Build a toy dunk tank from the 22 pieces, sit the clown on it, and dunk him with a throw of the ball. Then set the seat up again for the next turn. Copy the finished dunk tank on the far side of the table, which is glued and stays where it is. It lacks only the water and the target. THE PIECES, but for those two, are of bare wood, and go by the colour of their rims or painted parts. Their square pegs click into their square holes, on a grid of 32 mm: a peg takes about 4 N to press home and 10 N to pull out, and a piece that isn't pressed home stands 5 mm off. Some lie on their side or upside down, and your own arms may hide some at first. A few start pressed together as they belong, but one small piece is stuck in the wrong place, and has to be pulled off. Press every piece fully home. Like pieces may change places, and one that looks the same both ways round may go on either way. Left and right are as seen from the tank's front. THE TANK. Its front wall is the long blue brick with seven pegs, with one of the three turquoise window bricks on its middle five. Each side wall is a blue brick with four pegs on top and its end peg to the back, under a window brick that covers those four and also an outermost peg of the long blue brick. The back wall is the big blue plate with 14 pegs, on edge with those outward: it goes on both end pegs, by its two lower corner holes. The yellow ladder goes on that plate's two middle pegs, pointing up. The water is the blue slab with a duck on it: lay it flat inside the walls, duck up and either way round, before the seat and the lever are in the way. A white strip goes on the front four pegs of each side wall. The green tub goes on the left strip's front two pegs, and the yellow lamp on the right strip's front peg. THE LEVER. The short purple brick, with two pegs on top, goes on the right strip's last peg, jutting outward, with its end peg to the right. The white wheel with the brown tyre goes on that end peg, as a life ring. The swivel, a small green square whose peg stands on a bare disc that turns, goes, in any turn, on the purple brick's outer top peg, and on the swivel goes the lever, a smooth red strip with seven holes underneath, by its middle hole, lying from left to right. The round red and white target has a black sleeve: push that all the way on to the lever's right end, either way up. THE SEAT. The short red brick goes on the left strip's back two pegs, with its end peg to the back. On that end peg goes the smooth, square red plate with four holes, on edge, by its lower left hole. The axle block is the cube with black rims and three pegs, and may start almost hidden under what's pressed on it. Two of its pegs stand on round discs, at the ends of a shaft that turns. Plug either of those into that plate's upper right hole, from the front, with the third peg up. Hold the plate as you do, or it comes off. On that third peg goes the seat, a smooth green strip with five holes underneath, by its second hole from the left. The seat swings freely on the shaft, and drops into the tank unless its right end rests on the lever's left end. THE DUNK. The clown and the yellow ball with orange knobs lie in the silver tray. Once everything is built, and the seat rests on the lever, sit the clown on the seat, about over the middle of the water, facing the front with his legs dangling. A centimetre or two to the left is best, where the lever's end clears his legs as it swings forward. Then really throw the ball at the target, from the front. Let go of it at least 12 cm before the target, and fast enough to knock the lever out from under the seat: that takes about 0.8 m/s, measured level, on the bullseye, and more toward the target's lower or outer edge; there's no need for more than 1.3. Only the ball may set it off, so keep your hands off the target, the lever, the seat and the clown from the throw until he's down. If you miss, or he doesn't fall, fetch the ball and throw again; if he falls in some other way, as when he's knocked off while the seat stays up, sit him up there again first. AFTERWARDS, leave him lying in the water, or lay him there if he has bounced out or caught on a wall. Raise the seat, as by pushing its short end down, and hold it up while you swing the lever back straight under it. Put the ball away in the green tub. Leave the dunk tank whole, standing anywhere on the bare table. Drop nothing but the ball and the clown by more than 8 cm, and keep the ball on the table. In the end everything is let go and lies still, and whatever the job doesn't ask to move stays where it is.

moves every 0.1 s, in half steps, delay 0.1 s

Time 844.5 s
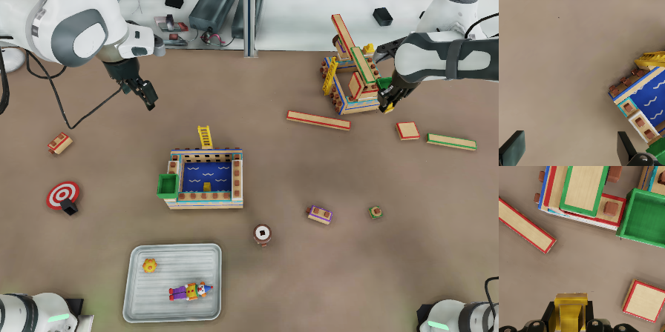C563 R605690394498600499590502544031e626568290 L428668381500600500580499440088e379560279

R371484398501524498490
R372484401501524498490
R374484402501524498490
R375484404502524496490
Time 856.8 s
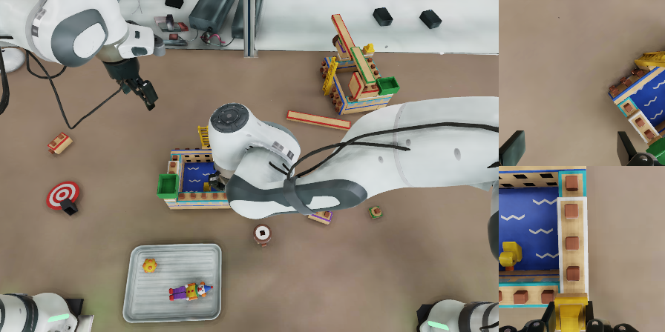C563 R493701329501600501600499503031e587578280 L428668381500600500580499440088e379560279

R505512504
R505512503
R504512502
R504510500
R503510499
R503510499
R503510499
R503510499
R503510499
R503510499
R503508499
R503504499
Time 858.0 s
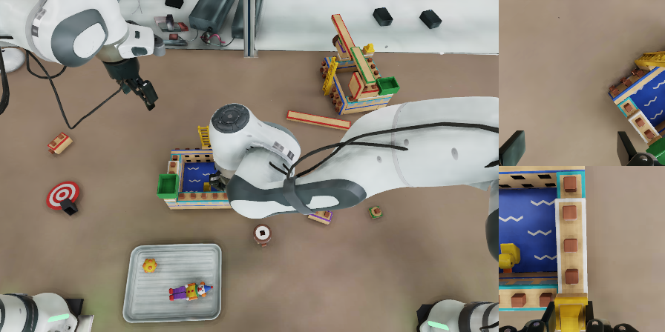C563 R494702330501600501600499502031e587578280 L428668381500600500580499440088e379560279

hold
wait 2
R504506497497500501490
R506514496496502500490
R506520496493502501490
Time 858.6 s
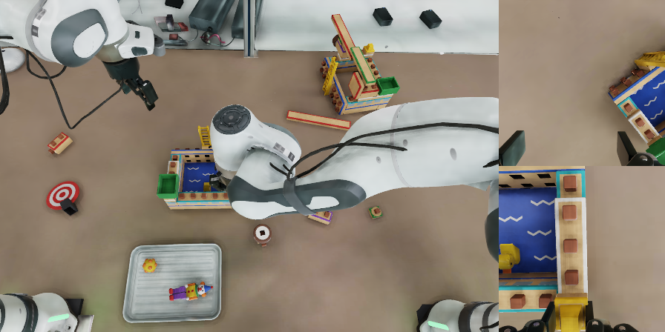C563 R494703330500600502600500502031e587579280 L428668381500600500580499440088e379560279

R507526495491502500490
R510532494487502498490
R511538492486502498490
R509532491487502498490
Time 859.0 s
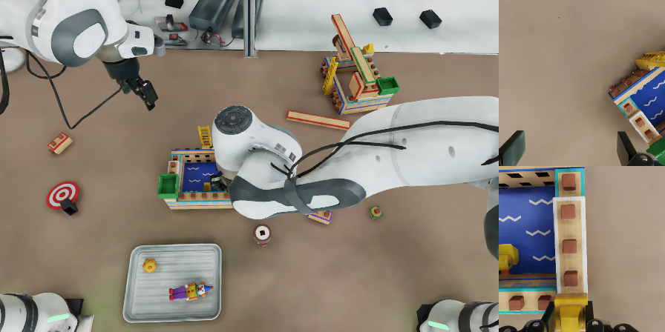C563 R494704330499600501600501502031e587579281 L428668381500600500580499440088e379560279

R509532491488502497490
R509532491488502497490
R509532491488502497490
R509532491488502497490
R508526493490502497490
R505518494489502499490
R504512495489502499490
R502504496491502500490
R502504496491502500490
R502504496491500500490
R502504496491500500490
R502504496491500500490
R502504496491500500490
R502504496491500500490
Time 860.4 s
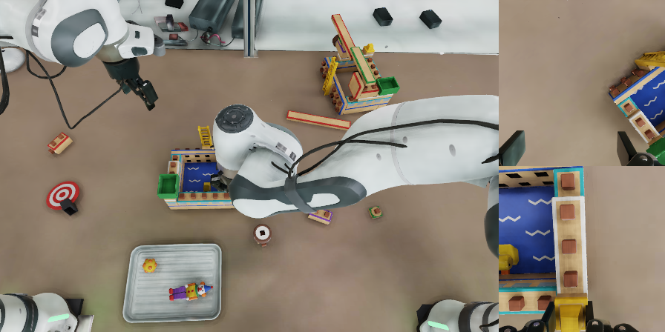C563 R494704330499600500600501501031e588579281 L428668381500600500580499440088e379560279

R502504496492500498490
R502504496495500497490
R500506496
R500506496
